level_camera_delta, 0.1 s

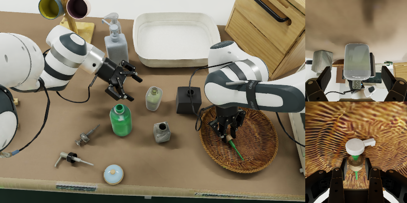R 300 825 356, 24 85 -47, 90 -2 43, 37. L -27 785 519, 80 53 -28, 33 1 95, 87. Camera 851, 3 86 52, 100 -4 0

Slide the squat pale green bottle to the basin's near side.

R499504502501500501499 L500500500500500500501
